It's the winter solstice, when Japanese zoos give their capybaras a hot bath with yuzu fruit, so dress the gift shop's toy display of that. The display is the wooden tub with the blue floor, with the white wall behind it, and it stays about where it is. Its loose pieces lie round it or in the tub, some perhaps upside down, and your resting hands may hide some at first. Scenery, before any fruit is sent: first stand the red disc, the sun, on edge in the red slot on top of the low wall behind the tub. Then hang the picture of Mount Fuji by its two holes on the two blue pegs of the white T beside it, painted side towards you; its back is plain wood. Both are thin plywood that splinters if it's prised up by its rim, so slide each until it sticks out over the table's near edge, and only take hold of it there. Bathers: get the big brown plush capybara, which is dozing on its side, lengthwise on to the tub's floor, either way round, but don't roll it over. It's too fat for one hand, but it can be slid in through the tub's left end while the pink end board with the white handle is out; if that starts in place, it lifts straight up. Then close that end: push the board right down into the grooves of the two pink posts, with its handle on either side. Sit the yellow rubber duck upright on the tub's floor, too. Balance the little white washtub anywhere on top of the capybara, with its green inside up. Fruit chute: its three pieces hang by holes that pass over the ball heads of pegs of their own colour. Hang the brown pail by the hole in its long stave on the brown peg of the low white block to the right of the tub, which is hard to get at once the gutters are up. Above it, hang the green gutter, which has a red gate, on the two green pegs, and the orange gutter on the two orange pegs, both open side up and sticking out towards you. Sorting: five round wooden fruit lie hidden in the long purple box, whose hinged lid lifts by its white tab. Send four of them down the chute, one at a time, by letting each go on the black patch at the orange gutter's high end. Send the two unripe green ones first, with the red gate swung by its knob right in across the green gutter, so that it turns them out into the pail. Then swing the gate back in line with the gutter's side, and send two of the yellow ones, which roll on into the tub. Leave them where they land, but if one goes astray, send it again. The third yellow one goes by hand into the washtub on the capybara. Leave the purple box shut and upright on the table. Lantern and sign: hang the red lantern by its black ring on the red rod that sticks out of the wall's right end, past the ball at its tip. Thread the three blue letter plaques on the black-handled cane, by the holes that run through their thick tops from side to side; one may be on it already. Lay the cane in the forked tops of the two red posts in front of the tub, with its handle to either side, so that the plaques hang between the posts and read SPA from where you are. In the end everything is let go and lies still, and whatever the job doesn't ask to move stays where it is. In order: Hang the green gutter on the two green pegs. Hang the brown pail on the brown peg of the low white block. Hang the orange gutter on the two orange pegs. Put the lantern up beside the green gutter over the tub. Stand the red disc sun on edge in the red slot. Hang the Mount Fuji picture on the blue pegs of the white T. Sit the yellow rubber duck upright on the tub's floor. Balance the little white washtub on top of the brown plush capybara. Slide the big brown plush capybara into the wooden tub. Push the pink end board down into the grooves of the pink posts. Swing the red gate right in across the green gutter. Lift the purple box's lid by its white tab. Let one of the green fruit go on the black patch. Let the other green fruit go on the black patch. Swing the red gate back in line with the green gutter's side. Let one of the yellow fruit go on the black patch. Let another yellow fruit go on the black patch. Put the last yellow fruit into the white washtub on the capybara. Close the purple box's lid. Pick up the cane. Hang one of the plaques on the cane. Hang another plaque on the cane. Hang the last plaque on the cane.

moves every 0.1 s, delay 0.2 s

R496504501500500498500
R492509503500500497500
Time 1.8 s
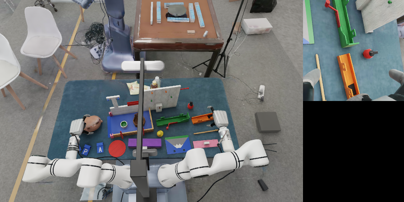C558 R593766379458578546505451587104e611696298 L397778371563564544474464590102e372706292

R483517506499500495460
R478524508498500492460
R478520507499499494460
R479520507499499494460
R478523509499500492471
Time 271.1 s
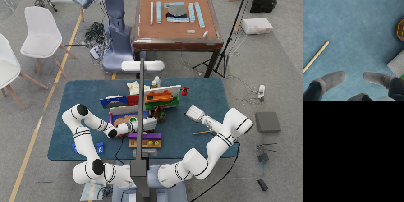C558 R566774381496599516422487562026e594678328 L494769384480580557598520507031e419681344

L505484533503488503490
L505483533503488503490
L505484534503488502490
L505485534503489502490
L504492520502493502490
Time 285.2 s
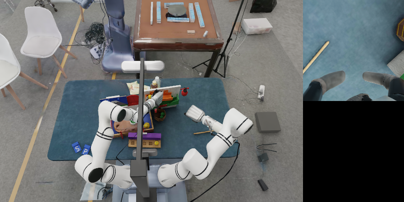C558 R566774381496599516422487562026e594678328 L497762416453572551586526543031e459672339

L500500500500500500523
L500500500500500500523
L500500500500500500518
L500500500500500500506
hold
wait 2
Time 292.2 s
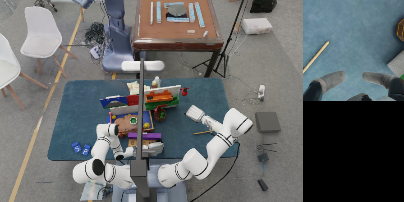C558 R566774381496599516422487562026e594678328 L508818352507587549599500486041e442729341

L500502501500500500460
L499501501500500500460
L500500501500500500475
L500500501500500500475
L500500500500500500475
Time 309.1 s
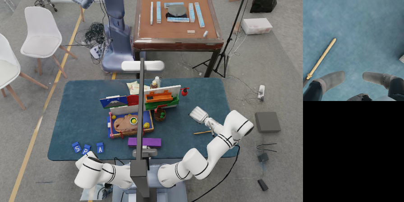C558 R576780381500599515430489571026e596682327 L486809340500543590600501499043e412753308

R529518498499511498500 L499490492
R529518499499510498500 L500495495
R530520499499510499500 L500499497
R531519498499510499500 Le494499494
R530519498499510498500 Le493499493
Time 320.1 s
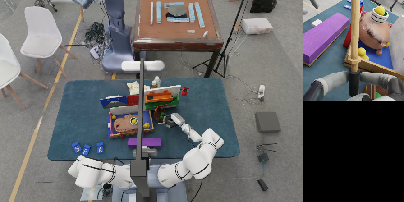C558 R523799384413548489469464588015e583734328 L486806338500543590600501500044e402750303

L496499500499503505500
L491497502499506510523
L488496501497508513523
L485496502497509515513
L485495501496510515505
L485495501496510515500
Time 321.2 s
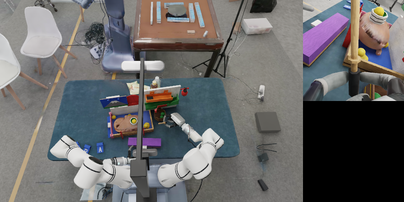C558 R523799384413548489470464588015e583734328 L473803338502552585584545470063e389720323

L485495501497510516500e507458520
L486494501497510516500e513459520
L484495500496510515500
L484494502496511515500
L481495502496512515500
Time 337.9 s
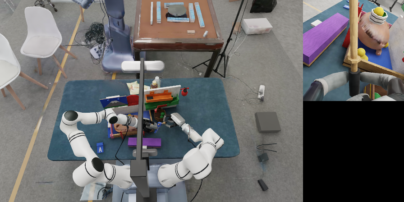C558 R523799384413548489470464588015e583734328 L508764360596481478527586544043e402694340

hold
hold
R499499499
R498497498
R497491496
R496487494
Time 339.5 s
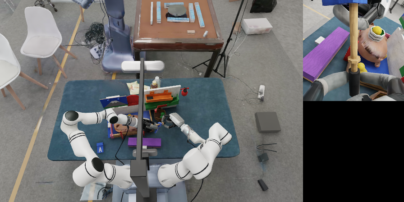C558 R519787377413548489469464588015e590722331 L508765360596481478527586544043e403695340

hold
L500500500500500500521
L501500500500500500521
L501501500500500500517
L500501500500500500506
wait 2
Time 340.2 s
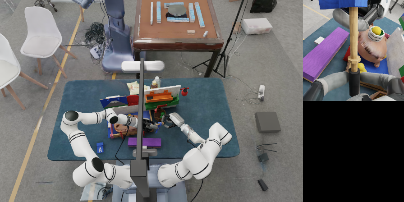C558 R519786378413548489470464588015e590722331 L508765360596481478527586544051e402696340

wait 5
L496500502
L491501504
L480501509
L472502512
L470501512498497503500
L472499509497496506500
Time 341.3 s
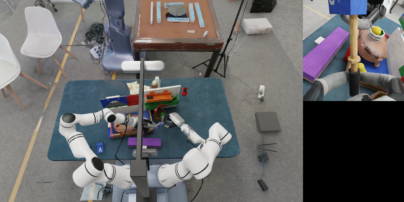C558 R519786378413548489470464588015e590722331 L499766363596483477526586544051e398695337

L474495504496495511515
L476494499495494515515
L479493495495496517510
L478494495495496518505
L478493495495495518500
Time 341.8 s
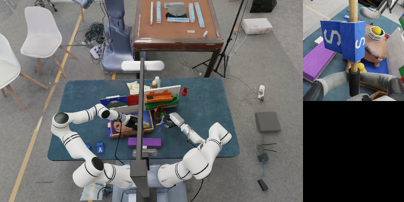C558 R519786378413548489470464588015e590722331 L487764364599503488501593537063e398683334

L478493495495495518500
L478494495495495517500
L478494496495494517500
L476496496496494518500
L474499496496495518500
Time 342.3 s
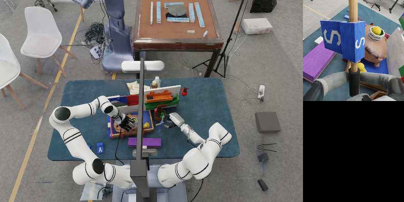C558 R519786378413548489470464588015e590722331 L476761362595532497469592526063e406669334

L469504494497496518500e512492501
L466506494498496518500
L466510492498499517500
L467512492499500516500
L473511493499499512500
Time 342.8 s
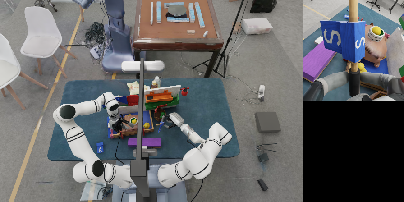C558 R519786378413548489470464588015e590722331 L461764360582557501444580520063e412664334

L474511492500500511500
L471514492500500512500
L468516491500501513500
L468517492501501513500
L468517491502501512500
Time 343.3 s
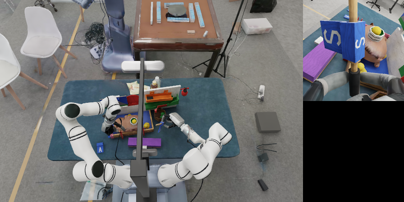C558 R519786378413548489470464588015e590722331 L445771356566575503426564519063e416664336

L469517490501501512500
L481511493500501507500
L481511494502501506500
L474515494504500508500
L468518488502501510500
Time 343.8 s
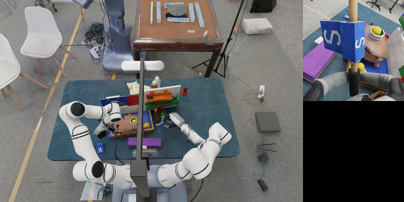C558 R519786378413548489470464588015e590722331 L433778354554584506417552521063e418666338

L480512491501501506500
L480512492502501505500
L475516493505500507500
L469520488504500509500
L480513490502501506500
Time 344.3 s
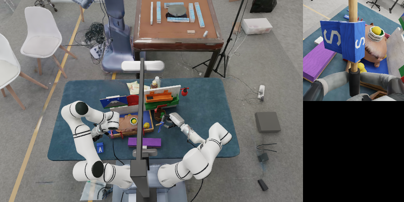C558 R519786378413548489470464588015e590722331 L421785351543590513411539524063e419671341

L479513491503501505500
L474517492506500505500
L468520487505501507500
L480513490503501505500
L480513491503501504500
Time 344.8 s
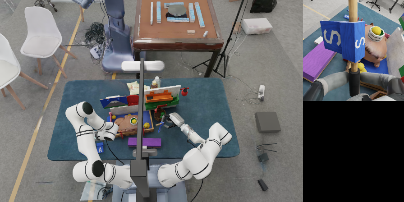C558 R519786378413548489470464588015e590722331 L408793348533592522408527527063e420682345

L475517492507500505500
L468520487507500507500e501542505
L481513490503501504500e502526503
L480513492503501504500
L476516494507500505500
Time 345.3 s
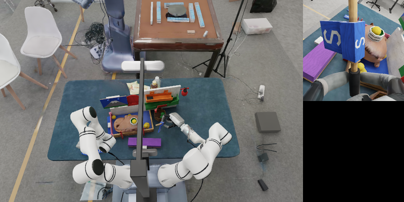C558 R519786378413548489470464588015e590722331 L396801344525591532406516530063e419700347

L474517489505500506500
L479513492504501505500
L483510495504500504500
L486509495504500503500
L489507497503500502500
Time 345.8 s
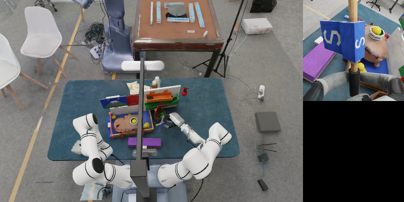C558 R519786378413548489470464588015e590722331 L387808341519590540405506531063e417712345

L491506497502500502500
L492505498
L493504497502500501500
L493504498
L493504498502500501500
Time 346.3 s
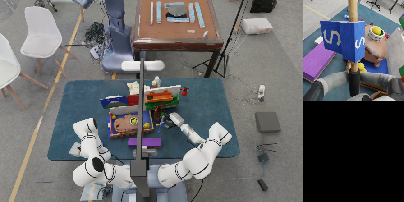C558 R519786378413548489470464588015e590722331 L382811340516588544405502531063e416719343

L494503498e503508498
L497502498e504505499
hold
hold
hold
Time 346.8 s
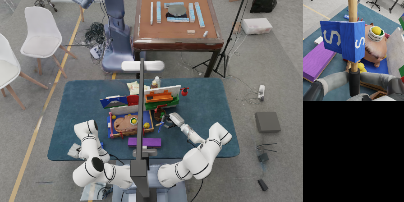C558 R519786378413548489470464588015e590722331 L380812340516588545405501531063e416722342

hold
L501506501
L501513502500499501500
L501516502
L501515501
L501513501
L501511501
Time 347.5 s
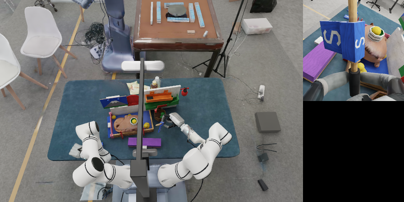C558 R519786378413548489470464588015e590722331 L381817341515588545405500531063e417724341

L501506500
L500505499
L500507499
L500508500
L500508500
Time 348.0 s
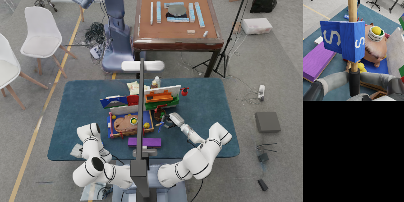C558 R519786378413548489470464588015e590722331 L381821342515588545405500531063e418727340

L500505500
L500503499500500500460
L500501499500500500460
L499500498500500500460
L499500499500500500463
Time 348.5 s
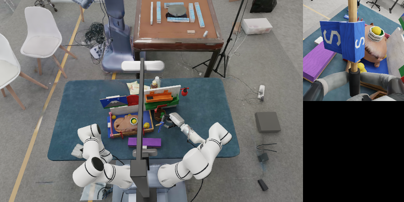C558 R519786378413548489470464588015e590722331 L381823342515588545405500531043e418728339

L499500499500500500463
L499500499500500500463
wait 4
L500495500
L500491500
L503481503
L507474505499500499490
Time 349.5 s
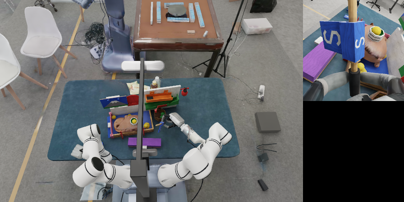C558 R519786378413548489470464588015e590722331 L381820341515588545405500531043e418724341

L518472508496502495490
L528473511494503493490
L534479513493504491490
L534484514493504490490
L534486513493503491490e513455507
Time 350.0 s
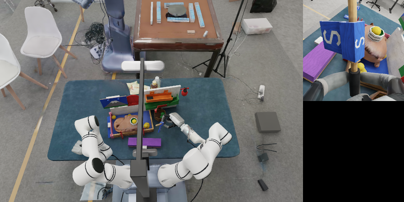C558 R519786378413548489470464588015e590722331 L390809344524590537407511534043e419710346

L534486513493503491490e515456504
L536486513493504490490
L535485513494503490490
L522491509497502494490
L522490508497502493490
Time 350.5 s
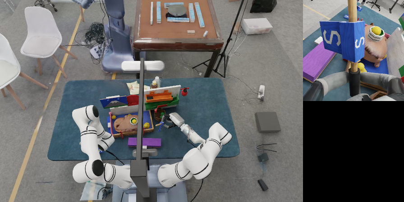C558 R519786378413548489470464588015e590722331 L407802350541589521412531537043e423688347

L528486506494504492490
L535483512495504490490
L540479511495504487490
L545475511495505485490
L547471509497506484490e499461479
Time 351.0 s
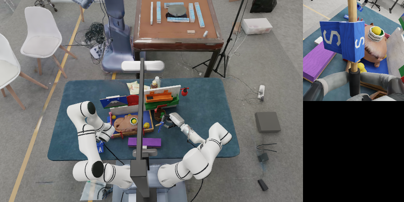C558 R519786378413548489470464588015e590722331 L422794352556583507422549539043e423672341

L546469507498506483490e497465477
L543468501498507483490
L542467500499506482490
L542466498499507482490
L542465498500507482490
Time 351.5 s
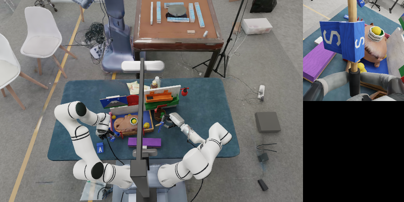C558 R519786378413548489470464588015e590722331 L444779352577563493446571545043e418657330

L542465497500506482490
L541464495499507482490
L541463496499507482490
L541462497499506483490
L540462495499507483490
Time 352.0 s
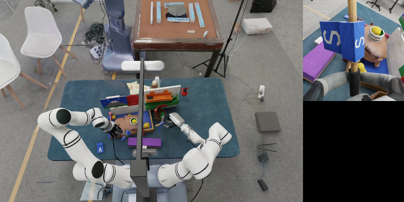C558 R519786378413548489470464588015e590722331 L462764349589540480474583549043e409652321

L540462493499508483490
L539461493499508483490
L540460491499508484490
L539463492498508485490
L537466491498509485490
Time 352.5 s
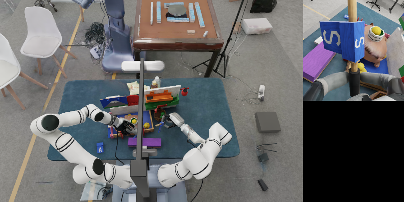C558 R519786378413548489470464588015e590722331 L482745344593513465507587549043e401656318

L528480497499506489490
L519492501499503493490
L514498502500503495490
L510498502500502497490
L506501503
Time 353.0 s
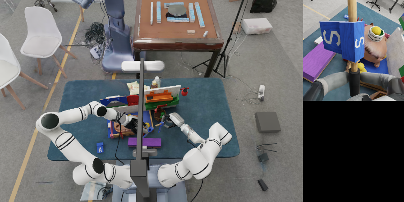C558 R519786378413548489470464588015e590722331 L495736342589496455526585545043e399661323

L504503503
L503505504
L504505505e499508507
L504506505
L503503502
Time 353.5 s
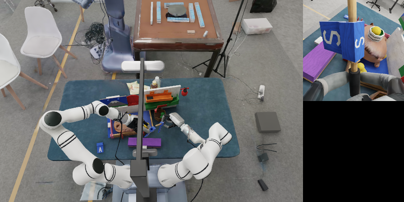C558 R519786378413548489470464588015e590722331 L496738344589496455527585545043e400663325

L502501501
hold
hold
hold
L502499502
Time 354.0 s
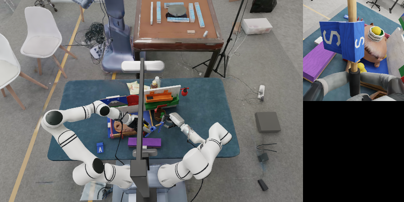C558 R519786378413548489470464588015e590722331 L497739344589496455527585545043e400665327

L502499503
L502499505
L503499505500499499490
L503499504
L503500504
L504500506
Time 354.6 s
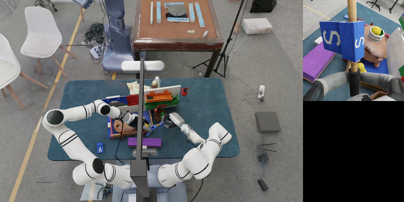C558 R519786378413548489470464588015e590722331 L498739346589495456528585546043e401666328

L504499505
L503501504
L502504504
L502504503
L502504503
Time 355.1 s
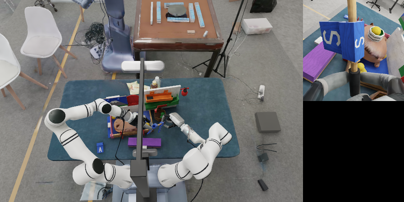C558 R519786378413548489470464588015e590722331 L499740349590495456527585546043e402667330

L502505504
L502505504
L502505503
L503505504
L502504504
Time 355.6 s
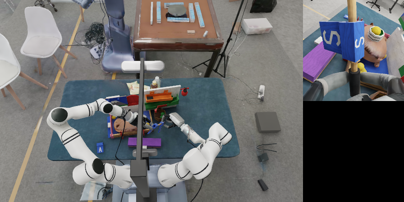C558 R519786378413548489470464588015e590722331 L500742350589495456527585545043e403669332

L502504504
L502505505
L502505504
L503505504
L503505505
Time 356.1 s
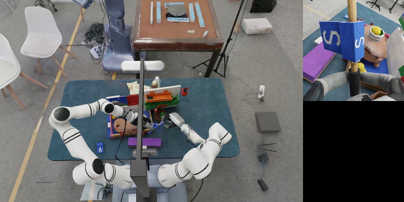C558 R519786378413548489470464588015e590722331 L501745351589495456527585545043e404670333

L502504504
L502505504
L502506505
L502505504
L502504504
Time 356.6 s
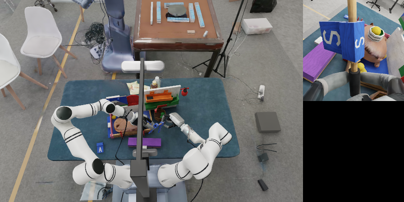C558 R519786378413548489470464588015e590722331 L502748353589495456527585545043e405673335

L503505504
L503504504
L502505504
L502505504
L502505504
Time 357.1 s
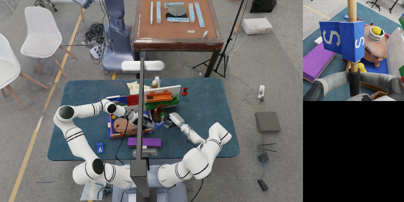C558 R519786378413548489470464588015e590722331 L502750354589495456528585545043e406674337

L502505504
L502505504
L502503503
L501501502
hold
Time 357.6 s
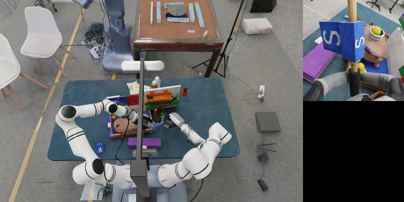C558 R519786378413548489470464588015e590722331 L503752355590495456527585545043e407676338

hold
L501501502
L502503503
L503507505
L503509506
L503508505
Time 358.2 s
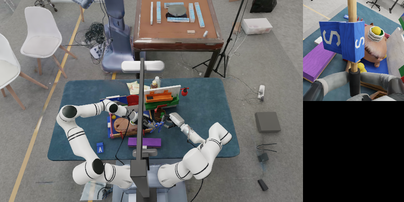C558 R519786378413548489470464588015e590722331 L504754356589495456528585545043e407678339

L502505503
L502505503
L502506504
L503506504
L502505503
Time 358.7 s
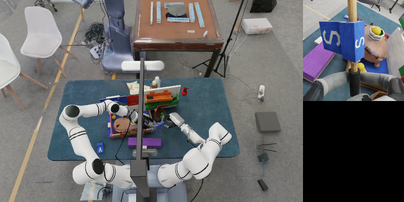C558 R519786378413548489470464588015e590722331 L505758358589495456528585546043e409681341

L501503502500499500521
L501501501500499500521
L501500500500500500517
L500500500500501500506
hold
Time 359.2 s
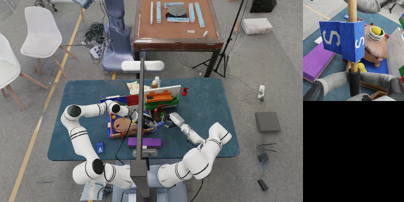C558 R519786378413548489470464588015e590722331 L505759359590495457527585546050e409682341

hold
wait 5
L496499503
L492499506
L482500512500499501500
L475500516500498501500
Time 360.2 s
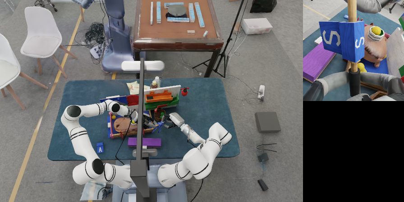C558 R519786378413548489470464588015e590722331 L503759360589495455528585545051e407681340

L470501513501495505515
L469502507501492509515
L469506498502491513510
L470507495502490515505
L469507492502491516500
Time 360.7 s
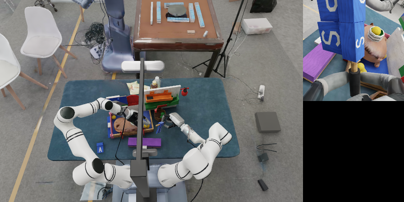C558 R519786378413548489470464588015e590722331 L488760364594508468509587548062e406674335

L468507493503491516500e514464484
L469508493503491516500e516468485
L470507492502491515500
L469507492502491515500
L468509492502491516500
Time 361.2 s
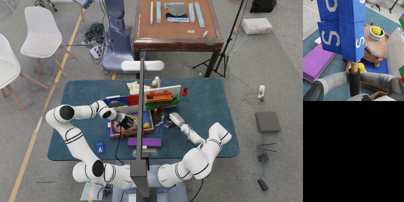C558 R519786378413548489470464588015e590722331 L473764361593534488476584548063e414657329

L469510492502491516500
L468511492502491516500
L467513492501492517500
L468515491501492517500
L468516492501491516500
